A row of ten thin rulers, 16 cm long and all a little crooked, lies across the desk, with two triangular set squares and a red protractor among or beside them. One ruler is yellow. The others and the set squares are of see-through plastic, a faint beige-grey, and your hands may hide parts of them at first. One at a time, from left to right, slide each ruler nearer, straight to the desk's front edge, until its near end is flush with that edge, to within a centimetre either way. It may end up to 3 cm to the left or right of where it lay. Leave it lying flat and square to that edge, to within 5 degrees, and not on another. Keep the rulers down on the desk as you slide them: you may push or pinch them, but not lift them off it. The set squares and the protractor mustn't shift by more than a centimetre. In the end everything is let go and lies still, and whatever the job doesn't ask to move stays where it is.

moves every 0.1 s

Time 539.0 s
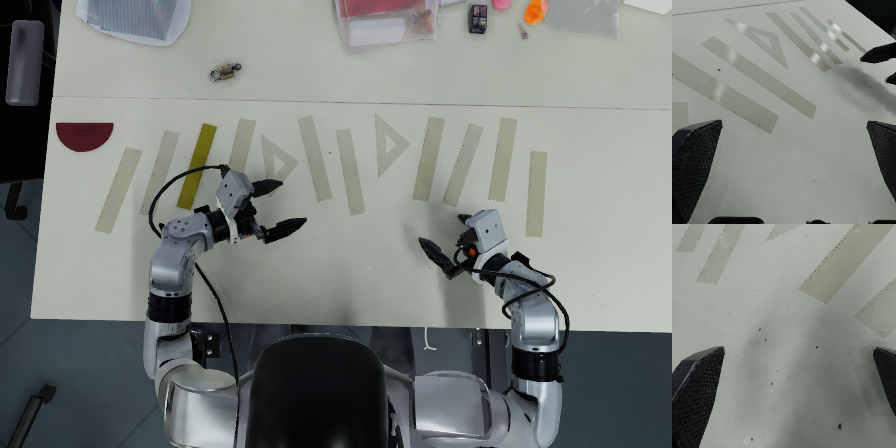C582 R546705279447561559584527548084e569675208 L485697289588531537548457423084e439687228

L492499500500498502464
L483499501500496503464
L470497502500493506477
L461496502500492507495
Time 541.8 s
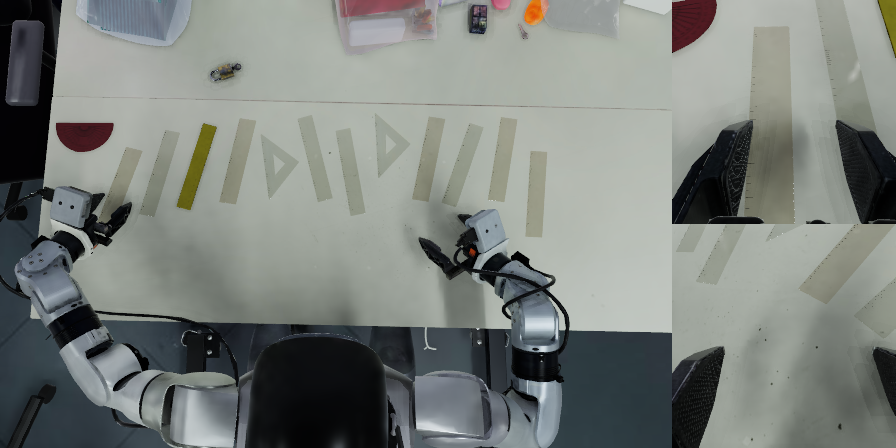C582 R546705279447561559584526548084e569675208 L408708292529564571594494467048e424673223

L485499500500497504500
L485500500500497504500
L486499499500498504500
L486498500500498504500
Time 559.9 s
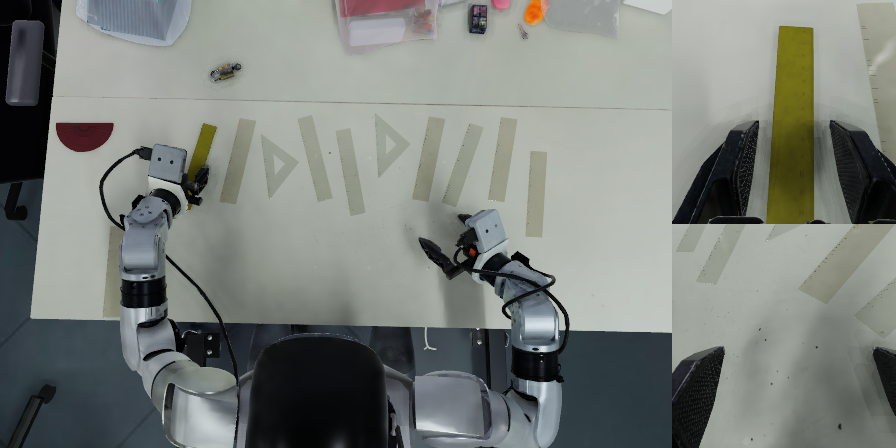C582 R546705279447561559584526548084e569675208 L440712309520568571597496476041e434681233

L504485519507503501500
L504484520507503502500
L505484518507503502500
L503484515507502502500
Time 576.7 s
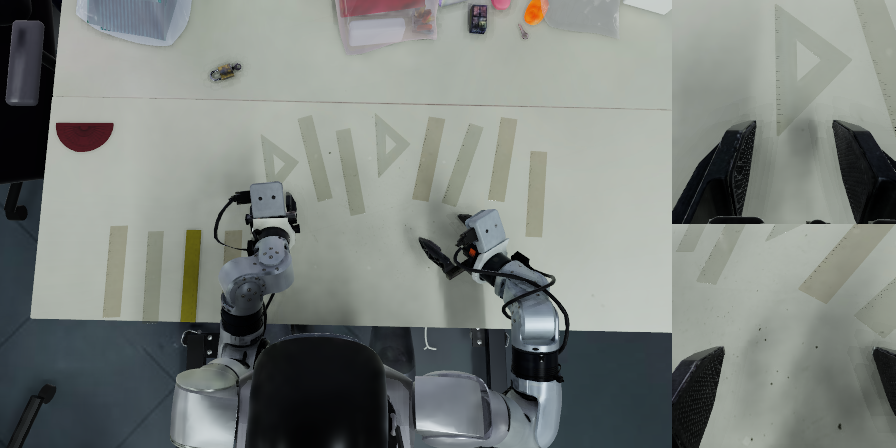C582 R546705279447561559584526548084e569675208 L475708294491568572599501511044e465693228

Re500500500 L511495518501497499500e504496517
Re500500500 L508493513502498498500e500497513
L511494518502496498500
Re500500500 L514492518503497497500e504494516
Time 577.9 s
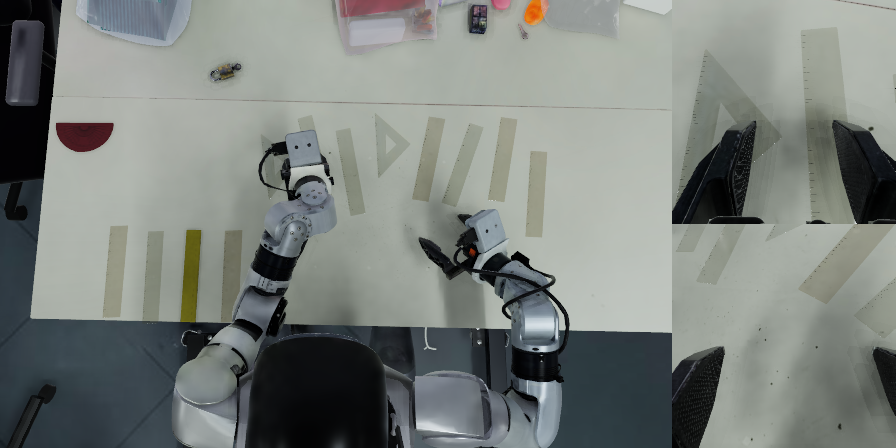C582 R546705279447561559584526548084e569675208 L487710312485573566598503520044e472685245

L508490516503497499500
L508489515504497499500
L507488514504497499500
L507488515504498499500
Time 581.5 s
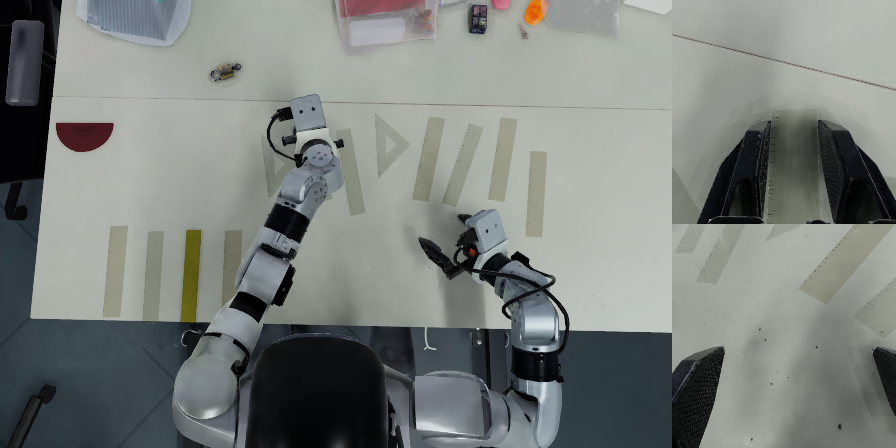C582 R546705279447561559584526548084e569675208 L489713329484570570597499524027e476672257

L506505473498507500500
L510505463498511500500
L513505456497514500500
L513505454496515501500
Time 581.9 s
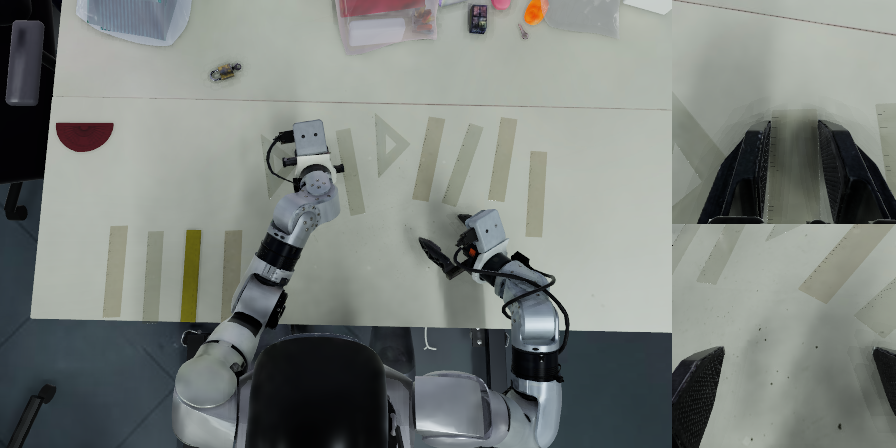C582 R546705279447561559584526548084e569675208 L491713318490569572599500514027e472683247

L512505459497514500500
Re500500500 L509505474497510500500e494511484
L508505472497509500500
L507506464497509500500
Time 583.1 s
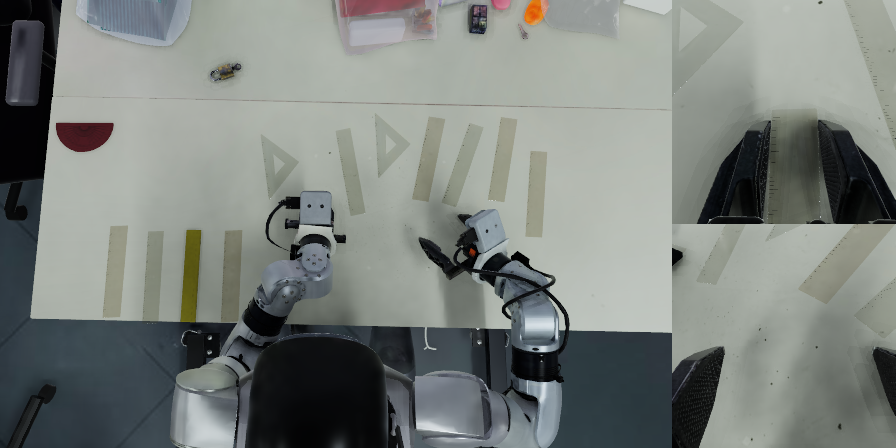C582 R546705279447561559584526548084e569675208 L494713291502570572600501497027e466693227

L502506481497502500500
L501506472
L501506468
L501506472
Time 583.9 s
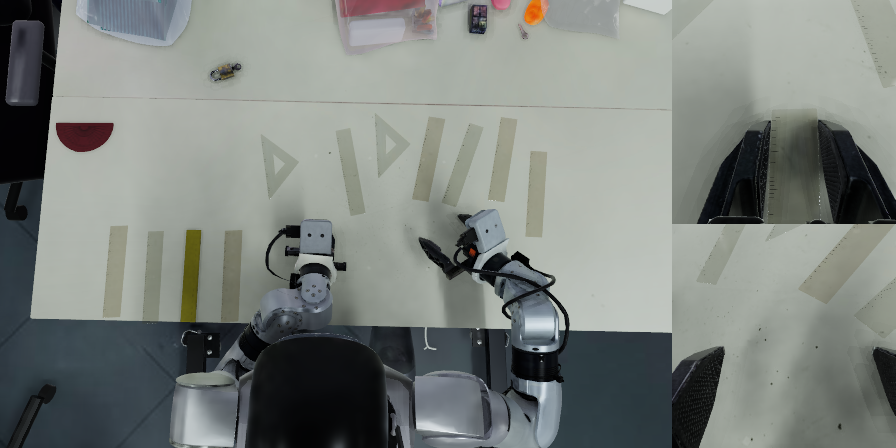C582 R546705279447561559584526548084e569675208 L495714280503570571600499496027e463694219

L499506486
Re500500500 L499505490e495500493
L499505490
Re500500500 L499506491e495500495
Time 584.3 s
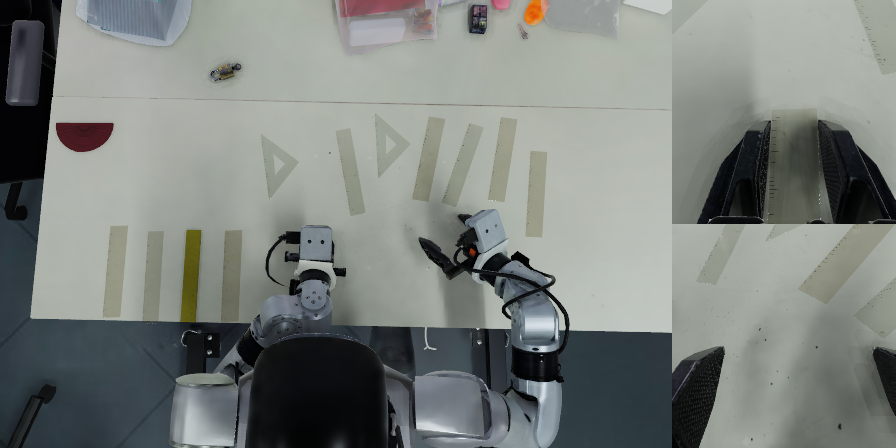C582 R546705279447561559584526548084e569675208 L494714278503570572600500496027e462694217

L499506489
Re500500500 L500506490e494500496
L500506489
L501506490
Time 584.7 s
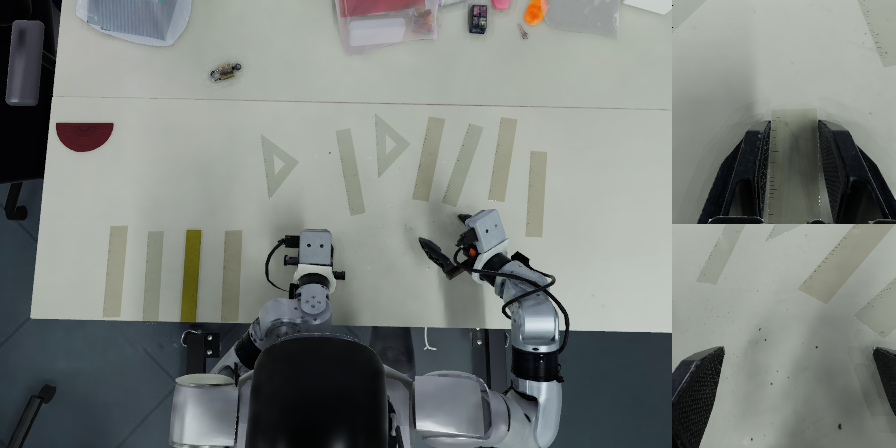C582 R546705279447561559584526548084e569675208 L494713276502569572600501496027e461694217

L501506491
L501506493
L501506494
L501506494
L501506494
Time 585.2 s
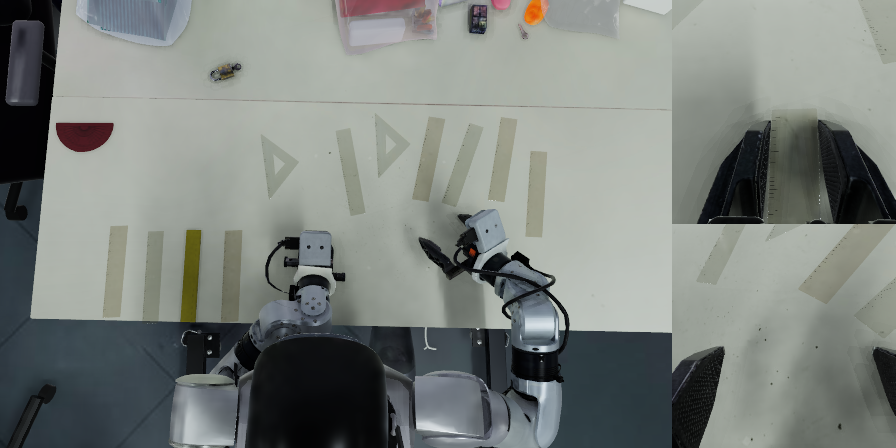C582 R546705279447561559584526548084e569675208 L494714276502569572600501496027e461694217

L501505495
L501505495
L501505495498501499515
Re500500500 L501505495498501499515e498500498
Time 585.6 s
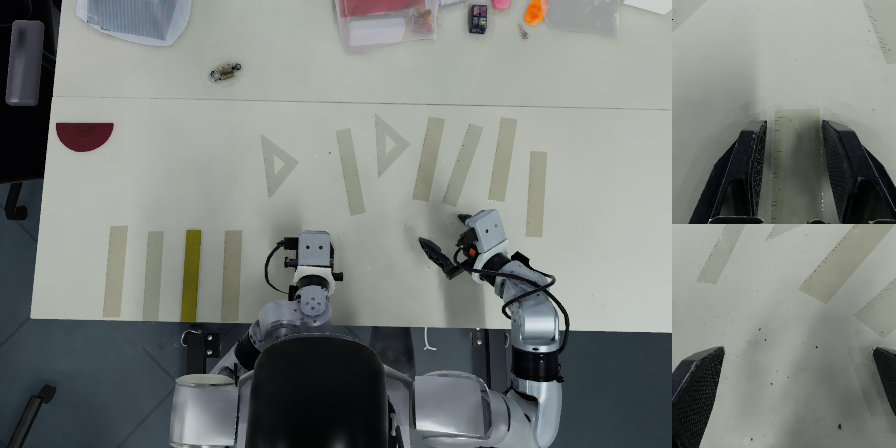C582 R546705279447561559584526548084e569675208 L493714276501569572600501497036e461694217

L502504495498501500510
L503499503
Re500500500 L503499503497501500500e505500506
L503496509497501498500
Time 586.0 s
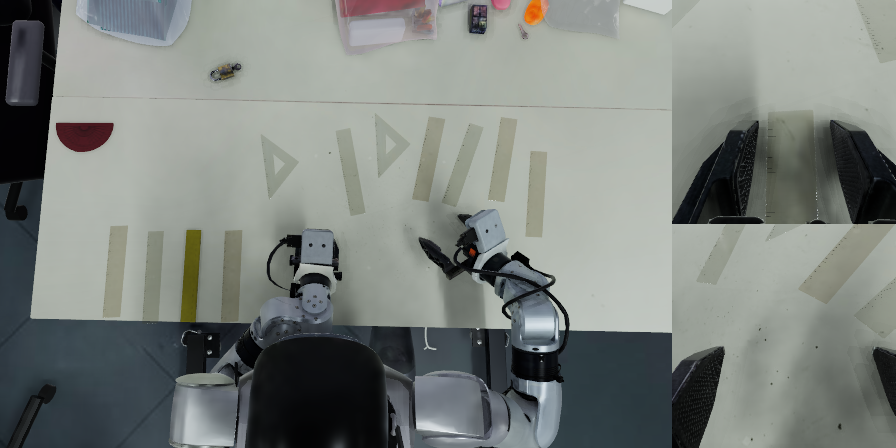C582 R546705279447561559584526548084e569675208 L495713276503571571600502495041e462694218

L494493514
L487490519501499498500
R495499504500501499461 L478489521e501499509
R490498508500503498461 L473487525502498498500e499499512
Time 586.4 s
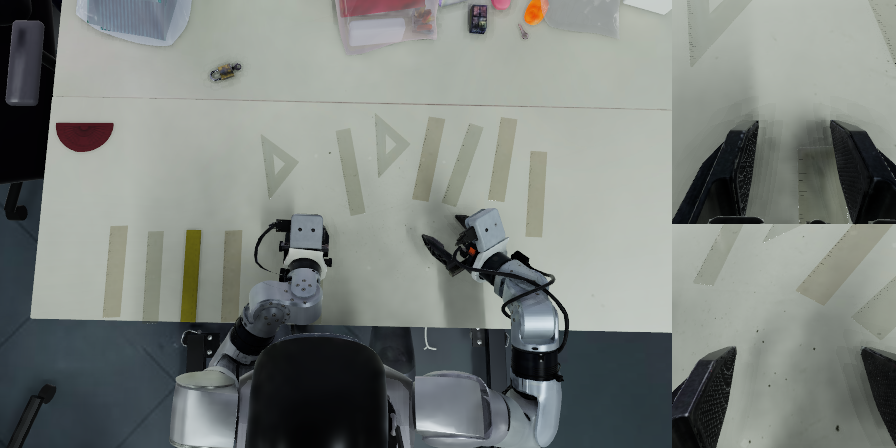C582 R546705280449561560585525547061e569675209 L489711282502571570600502495041e461694222

R487498509500502498475 L476487522502498498500
R482499512499504497494 L472487521503498498500
R477500517498505496500 L470486520503498498500
R474500517498505496500 L471485520503499497500
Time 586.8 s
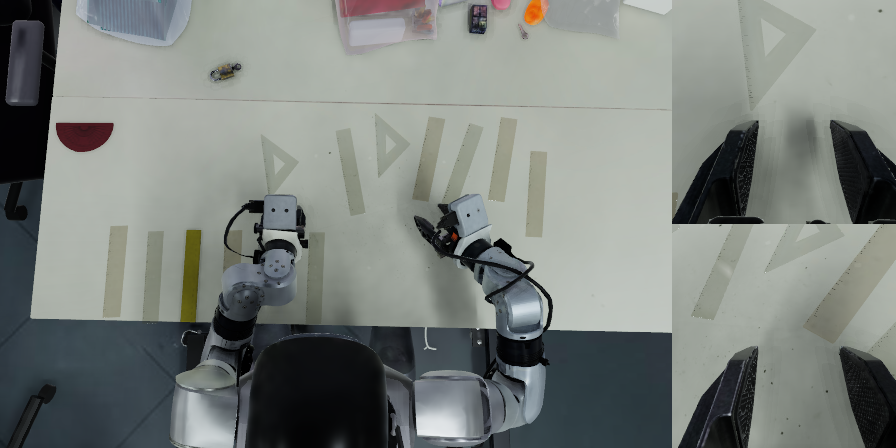C582 R540703287455562564588521542046e565680216 L479707290500569572600503497041e458693227

R473503517497506494500 L471485517503499497500
R470504519497507493500 L469487515503498497500
R469504518497506494500 L470488513503498498500
R471506518497506493500e470509532 L470488510503498497500e468489503
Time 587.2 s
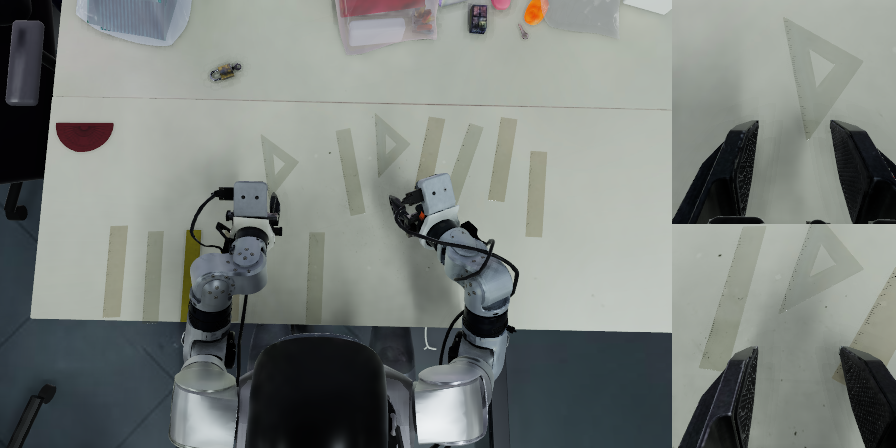C582 R530703295465565567593516533046e555686229 L469704294500568574600503497041e451691230

R471508521497506492500e470505530 L470488508503498497500e465487500
R469508520497505493500 L471487507504498496500
R468508520498505493500 L475488504504498495500
R472509519498505492500 L471488502504497497500
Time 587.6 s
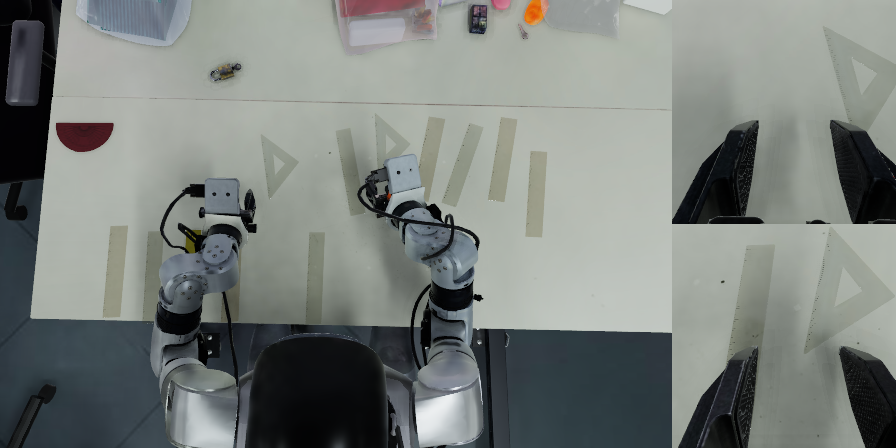C582 R520705302475569567596511525046e544688238 L459703295500567574600502498041e441687228

R476507519499505492500 L474488502504497497500
R479506516500504494500e486495514 L478488503505498498500
R482504513501503495500e492495512 L482489501505498498500e485491490
R481502511501501497500 L482490501505497499500e487492491
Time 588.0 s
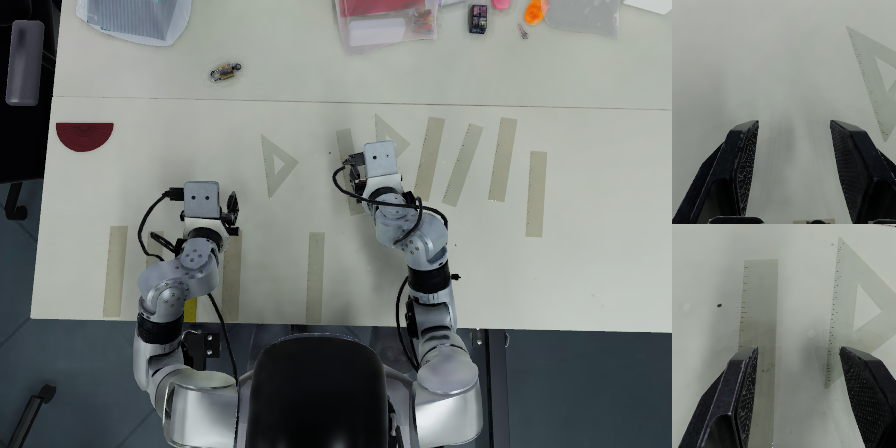C582 R516708308485572568598503518046e539687242 L453702293501566575600501498041e436685225

R481500509 L484489502505497499500
R484499507501499498500 L488489503504497499500
R487498507 L487490503504497500500
R487498507501500498500 L488491502504498499500
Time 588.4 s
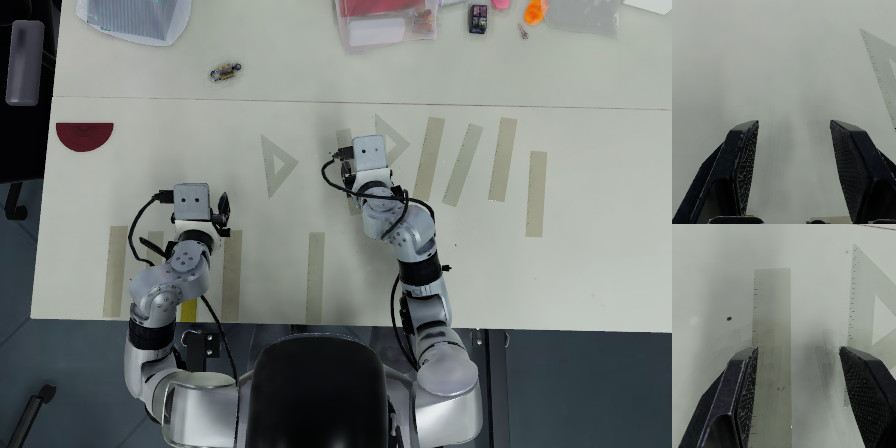C582 R512709310487573568599502516046e537686244 L450701293501566575600500499041e434684223

R486498507 L488491502504498499500
R487498507502500498500 L486490503505497500500
R489496505502499498500 L489490504504497500500
R491495503 L491491504504497501500
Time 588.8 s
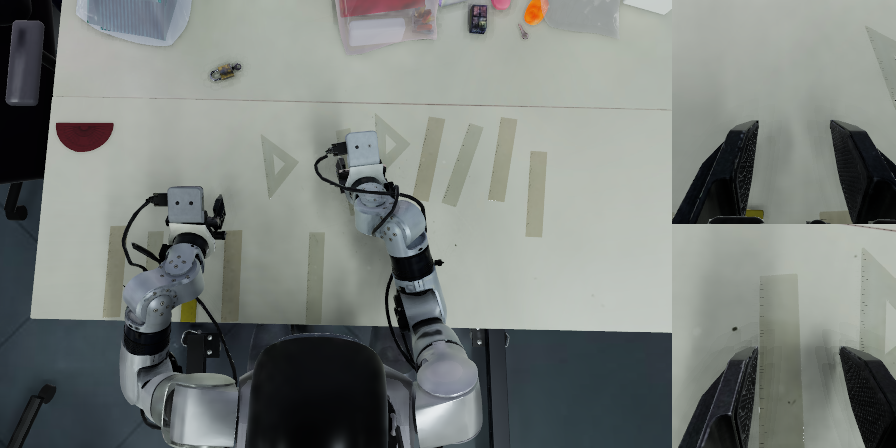C582 R511710311489573567599501514046e535685246 L448701292501565576600499499041e433683221

R492494502502498499500 L493491505504498500500
R493494501502498499500 L493491505504498500500
R492494501502498499500 L493491505503498500500
R492494502502497499500e502498503 L493491504503497500500
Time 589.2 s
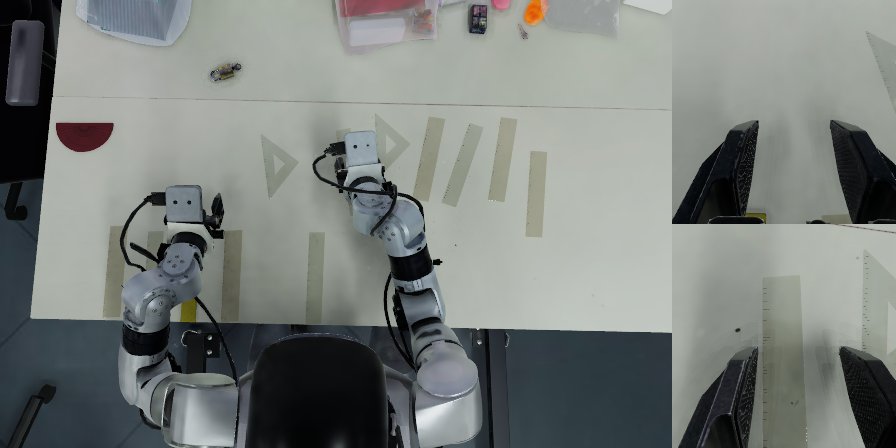C582 R510710312490573568599500514046e534685246 L447700293501564577600500499041e433683221

R494495502e503498503 L495494503502498500500
R495498500 L499497501
R498500499 L500498501
hold
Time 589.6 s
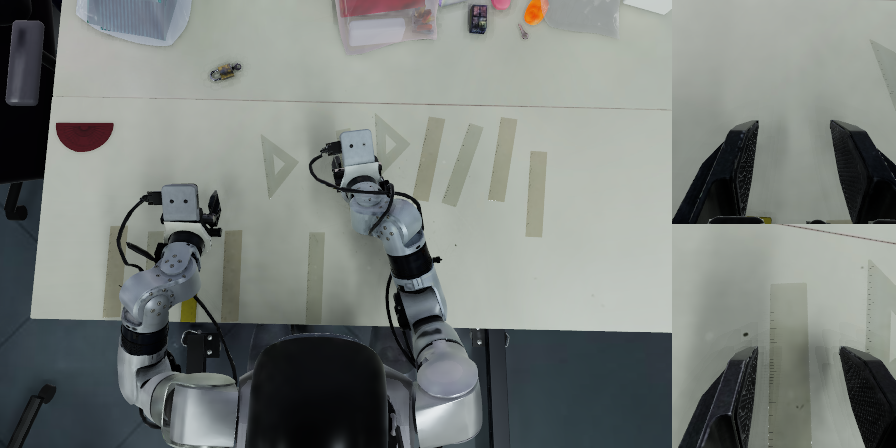C582 R509709312489572568599499516046e535684247 L447699293500563578600499500041e433683221

hold
hold
hold
hold
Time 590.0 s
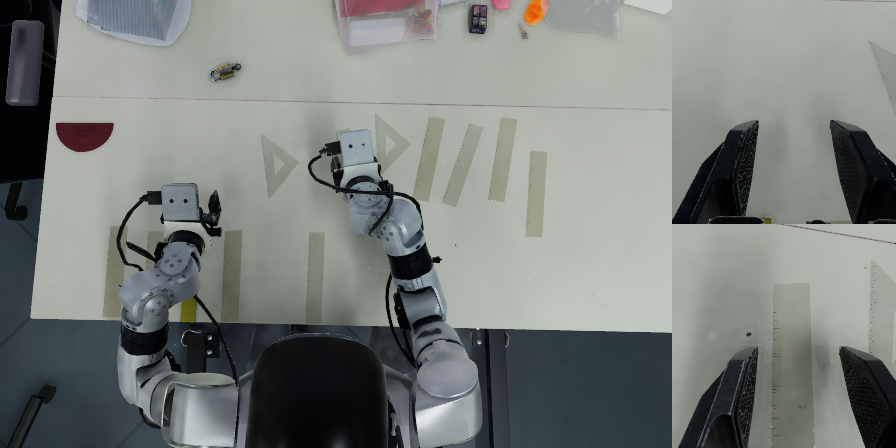C582 R509709312489572568599500517046e535684247 L447699293500563578600499500041e433683221

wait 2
R497504511
R494507523
R494510528
R497512525
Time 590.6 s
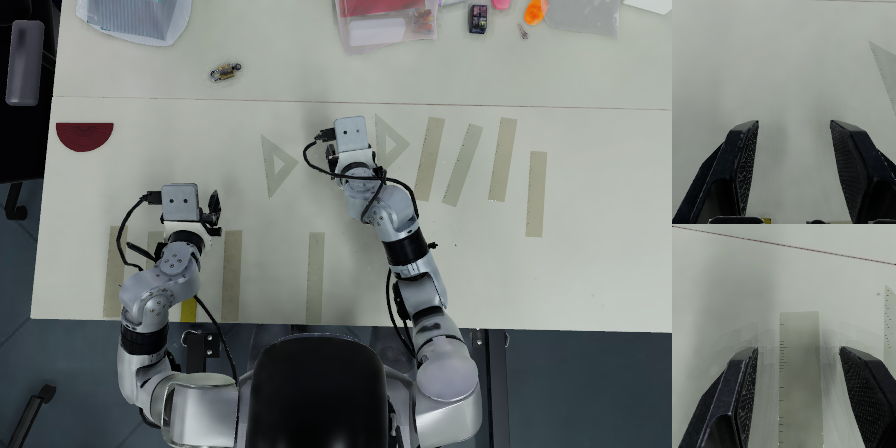C582 R506710319488572568599501517046e534681251 L447699293500563578600499500041e433683221

R499515515
R501516508
R502511503
R501507502
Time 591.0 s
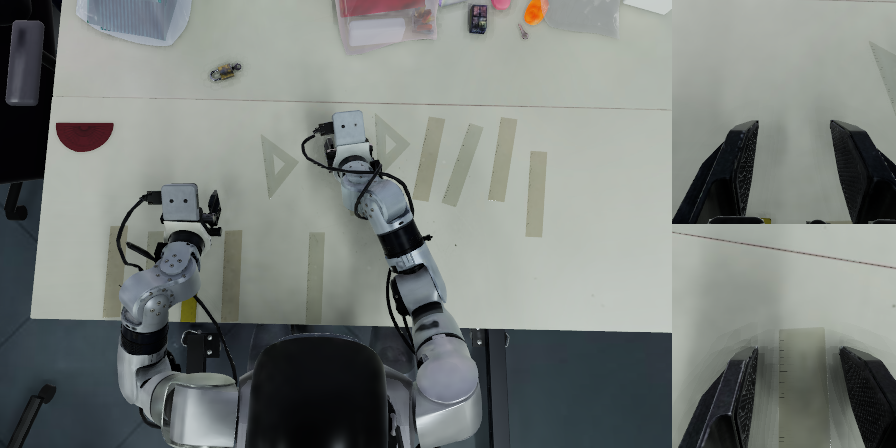C582 R506714322488571569599501516046e534680253 L447699293500563578600499501041e433683221

R502506499499500499477
R502506498499500499477
R501506497498499499487
R500506496
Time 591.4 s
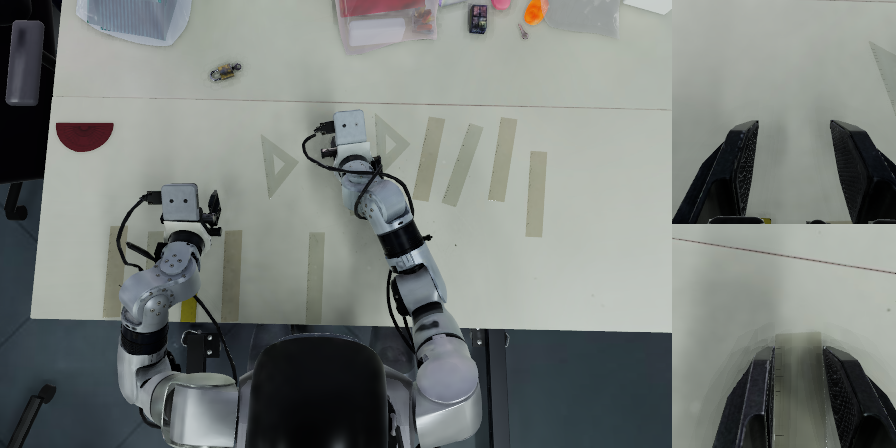C582 R506714323489570570599500515027e534680252 L447699293500563578600499501041e433683221

R500506496
R500506496
R501506491498500499507
R501506486498501500500
R503506475498503499500
R503506466497504499500
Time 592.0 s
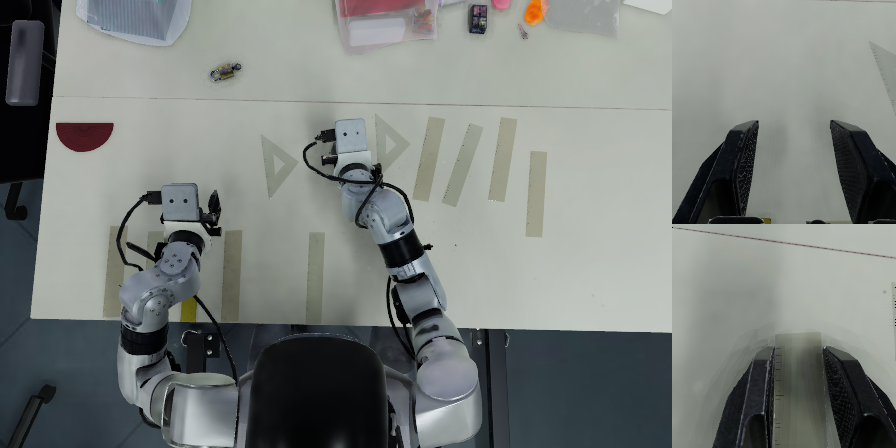C582 R507714318491569572599500513027e534683248 L447699293500563578600499501041e433683221

R503505459497505499500
R504506455497505499500
R503505464497503499500
R503506464497503498500
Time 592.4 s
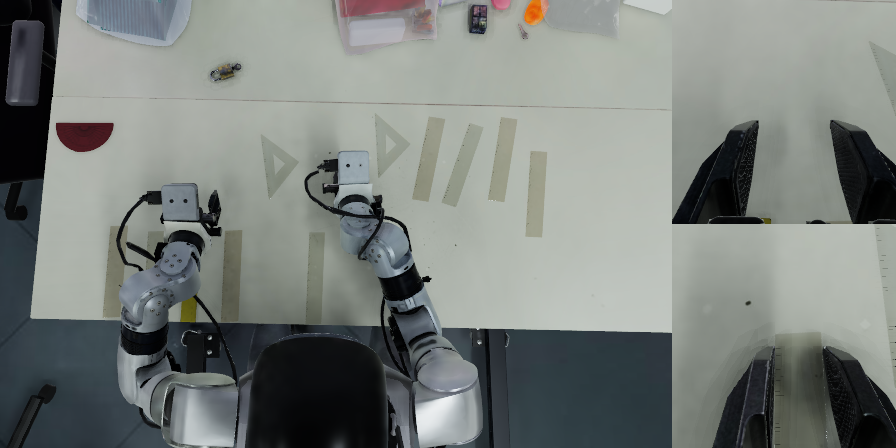C582 R508714307495569572600501506027e533689239 L447699293500563578600499501041e433683221

R502506460497504498500
R501506464497503499500
R500506478497500498500e499504484 Le500500499
R499506490497499498500e503501496 Le500500499
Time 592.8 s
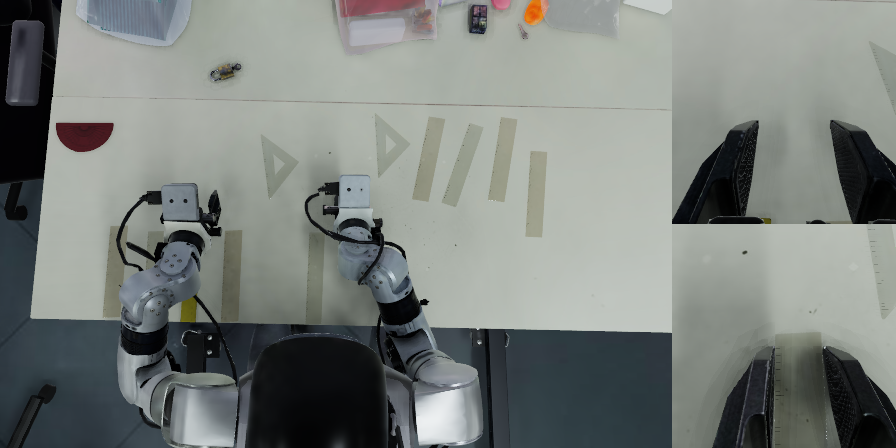C582 R509714297499570572600500502027e532692230 L447699293500563578600499501041e433683221

R500506479497501499500
R500507479497501499500e504503485 Le500500499
R499506484e504502490 Le500500499
R500507478497501499500
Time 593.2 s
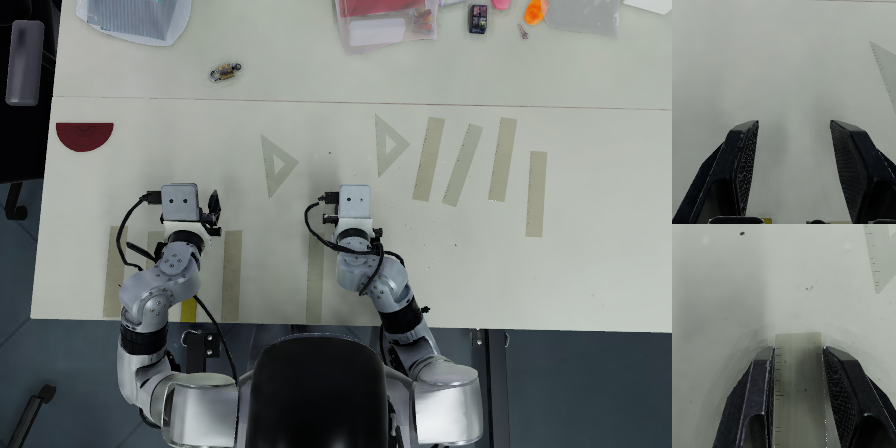C582 R509714293500570572600500499027e534692227 L446699293500563578600500501041e432683221

R500507479e505502485 Le500500499
R500506480
R499507487497499498500e505501494 Le500501499
R500507479497500499500
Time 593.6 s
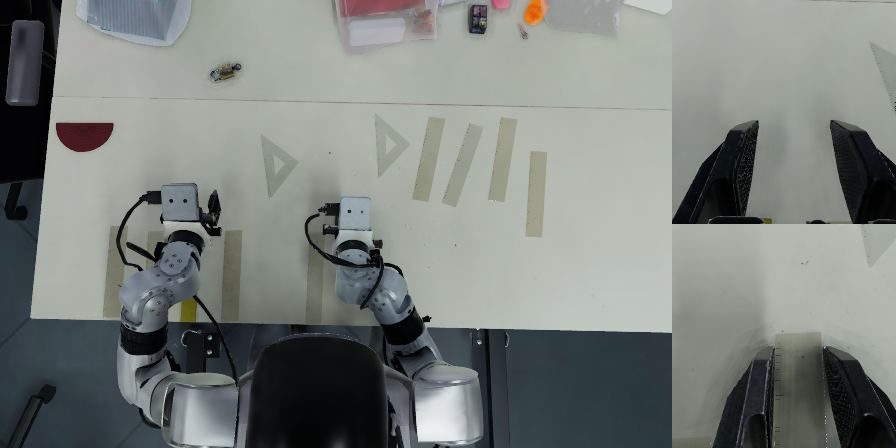C582 R509714289502570572600500498027e535692224 L446699293500563578600500501041e432683221

R500507473
R500506470498501499500
R500506474
R500506481
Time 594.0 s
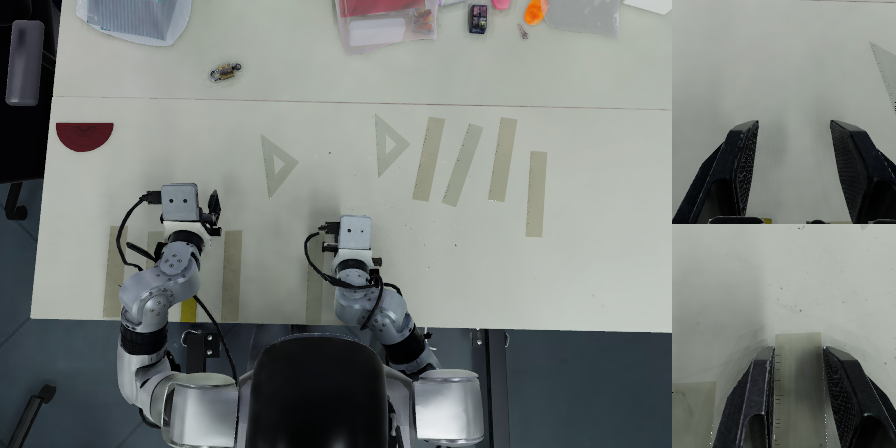C582 R509714281502569572600501496027e536693217 L446699293500563578600500501041e432683221

R500506484497499499500
R501506485497499499500
R501506485497499499500
R500506488498500498500e504499494 Le500500499
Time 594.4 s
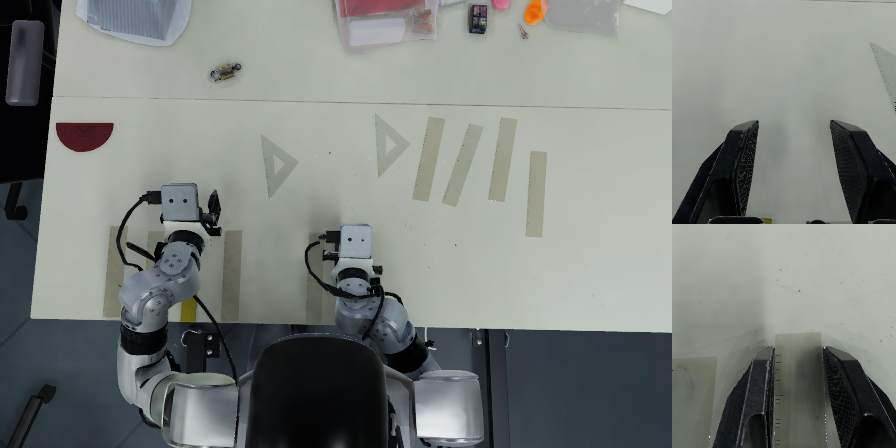C582 R509714278502569572600501496027e538692214 L446699293500563578600500501041e432683221

R500506489498500498500
R500506487497500498500
R500507489497499499500e504499495 Le500501499
R500506488497499499500
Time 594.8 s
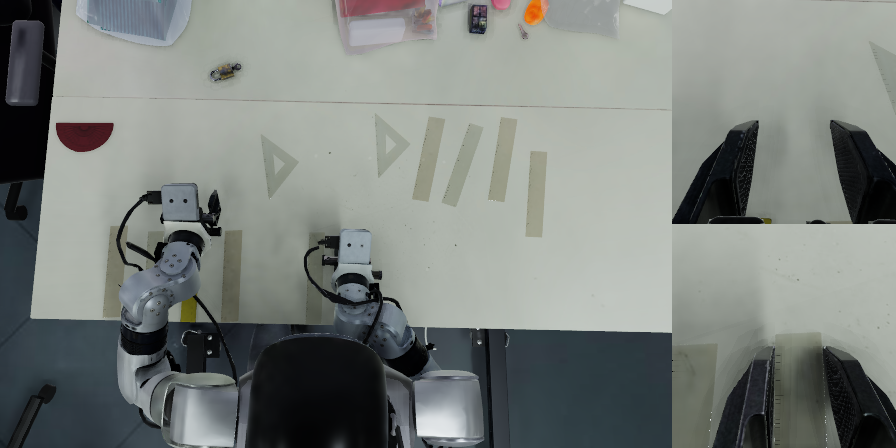C582 R509714276503569572600500496027e539692213 L447699293500563578600499500041e432683221

R500506489497499499500
R500506490497500499500
R500506492497499499500
R500506493497499499500
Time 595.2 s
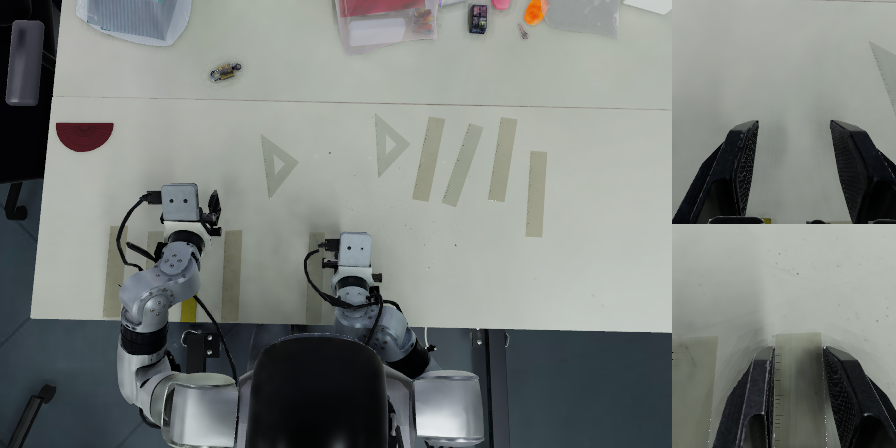C582 R509714275503569572600500496027e539692213 L447699293500563578600499500041e432683221

R500506494497499499500
R500506494497499499500
R500506494
R500506495
R500506495
R500505495497500499516
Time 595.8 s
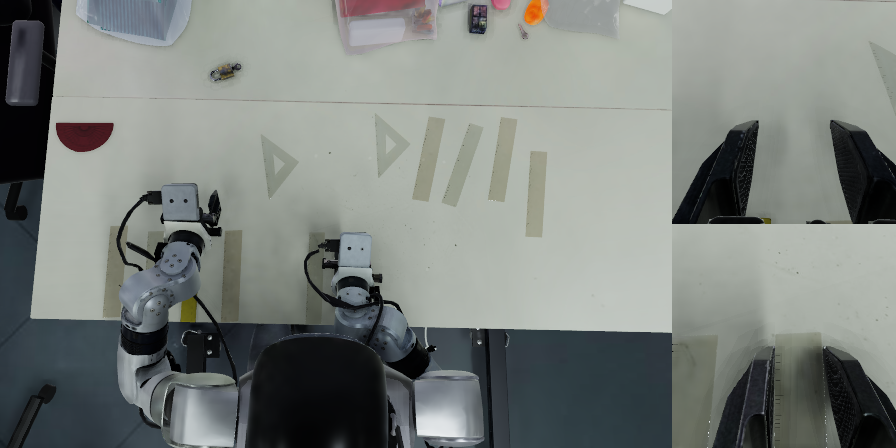C582 R509714275503569572600500496027e539692212 L447699293500563578600499500041e432683221

R500505495497500499516
R502500503498500498510
R503494511
R509493516498501498507
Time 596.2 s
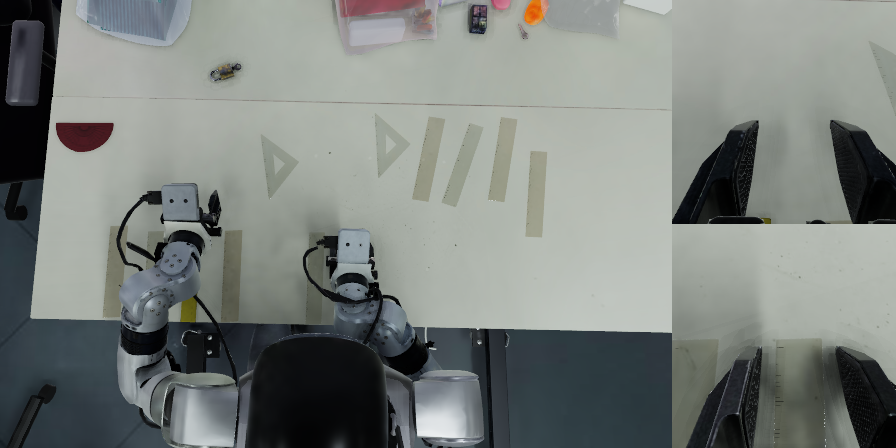C582 R509713277503571571600499497043e538692215 L447699293500563578600499500041e432683221

R512492518500502501507
R521493522501504500500
R525491527502505500500
R524492526502504500500
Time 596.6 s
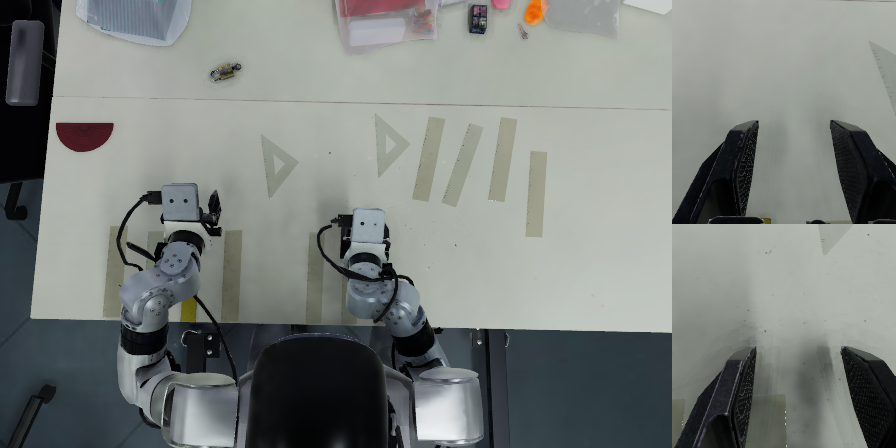C582 R516710285506569572600498494048e539692221 L447699293500563578600499500041e432683221

R525494526502504501500
R526495528502505501500
R528494531503505501500
R529495532503505501500
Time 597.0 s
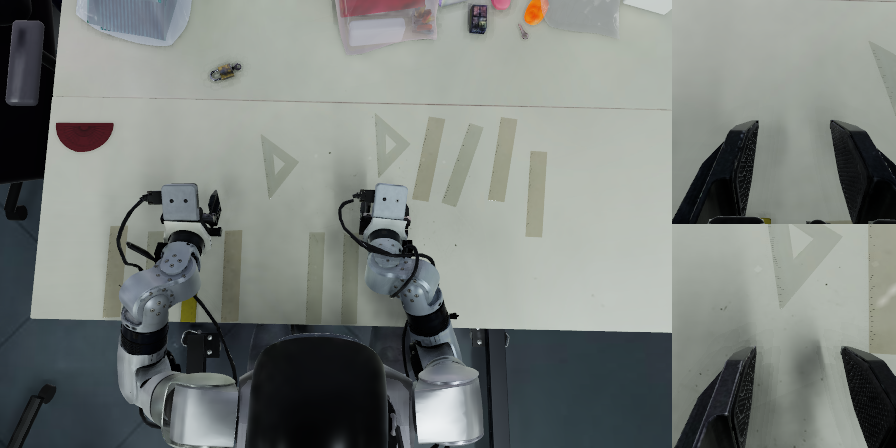C582 R525708294509567574599498490048e542691228 L447699293500563578600499500041e432683221

R531496532503506501500
R530496532503506501500
R530497533504506501500
R530498532504506500500
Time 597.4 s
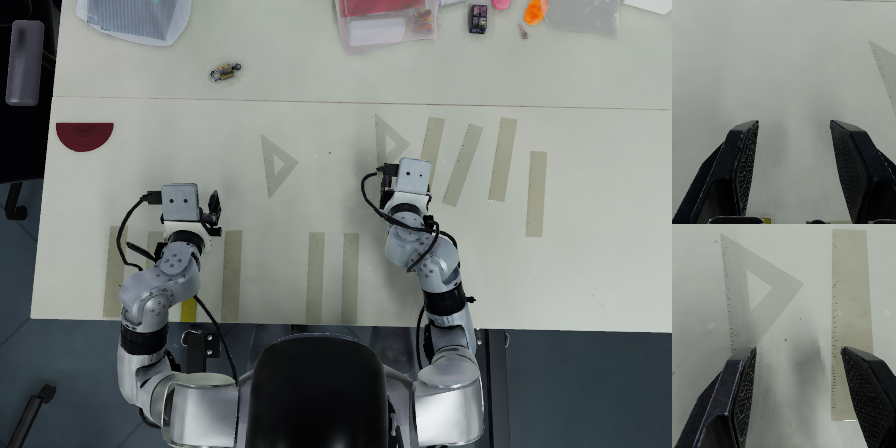C582 R534708305512565575599499486048e547689234 L447699293500563578600499500041e432683221

R527498528504506500500
R523497524503505500500
R520496520503505500500
R517496517503504500500
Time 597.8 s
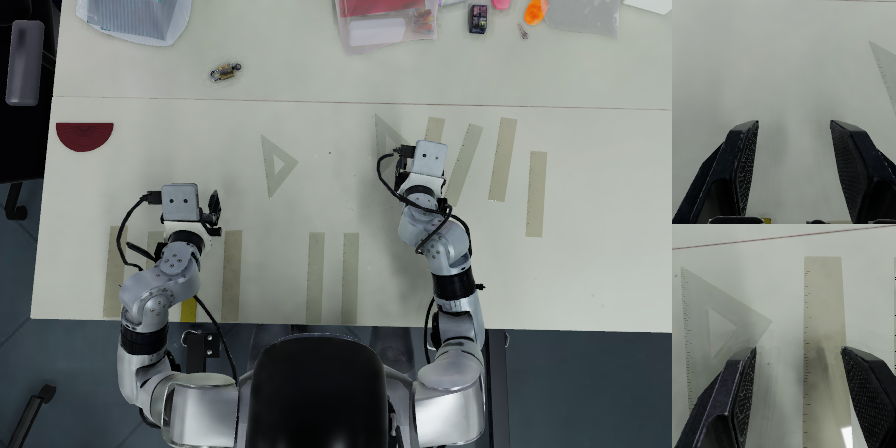C582 R540709312514565575598499482048e550686238 L447699293500563578600499500041e432683221

R515496515504504500500
R513494513504503500500
R512493512504503500500
R511493512503503500500
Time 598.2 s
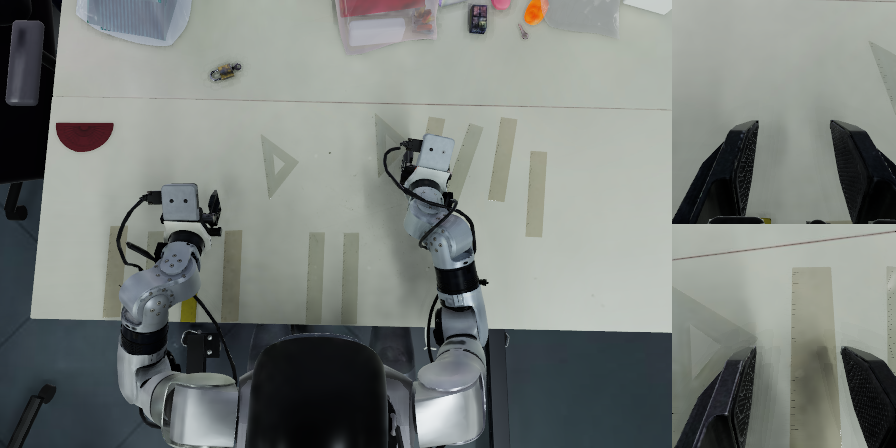C582 R543710314515564575598499481048e550685239 L447699293500563578600499500041e432683221

R511493512503503500500
R512493512503503500500
R510493509504503499500
R508493507503503499500
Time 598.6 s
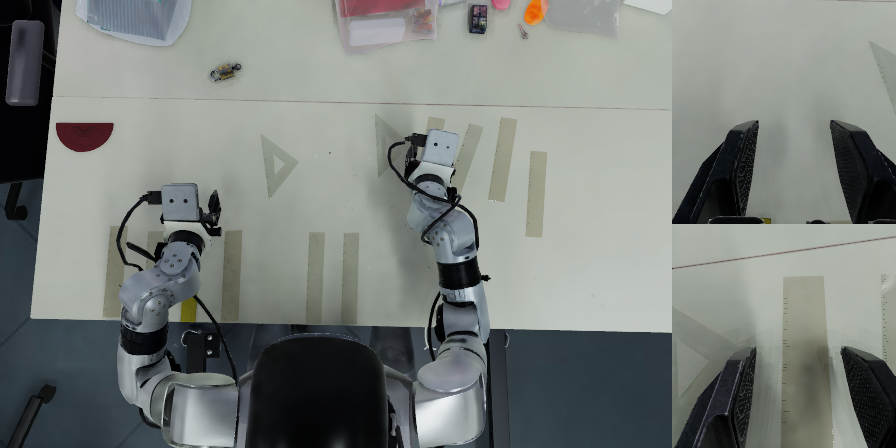C582 R545710316517564575598499479048e551685240 L447699293500563578600499500041e432683221

R506492506503502500500
R504493505
R504492505503501500500
R504492505503501500500
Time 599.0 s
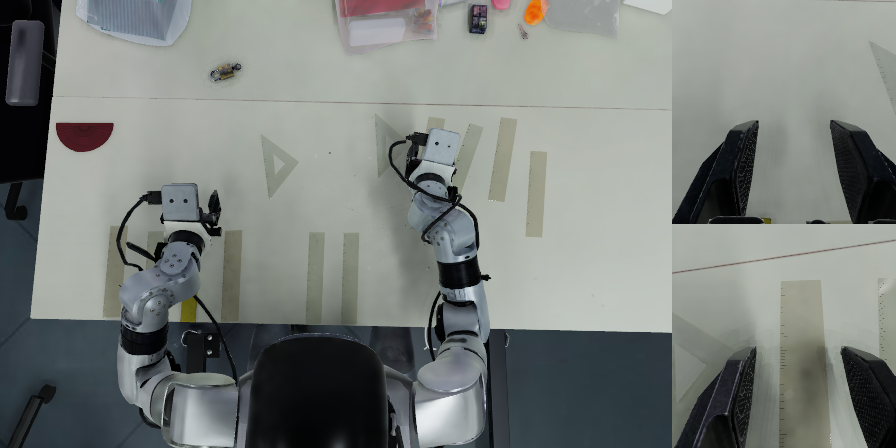C582 R545710317517563576598500479048e551684240 L447699293500563578600499500041e432683221

R504493504
R503495503
R502497502
R501498501
